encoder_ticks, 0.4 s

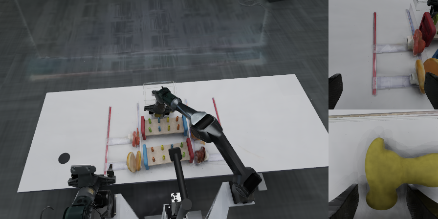R joints 37 146 -129 2 66 38, 440 35 26, 12 14 -98, -7 -99 -15, 59. L joints -2 0 -26 -1 66 -2, 102 288 230, 79 -2 -61, -4 -100 -3, 97. Camera -145 31 1001, 53 -3 -85, -10 -100 -3
2471,3710,583,2070,2794,2486,59,2026,2047,1755,2036,2802,2028,97

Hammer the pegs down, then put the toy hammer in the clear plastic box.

2472,3712,584,2070,2792,2487,58,2026,2047,1755,2036,2802,2028,97
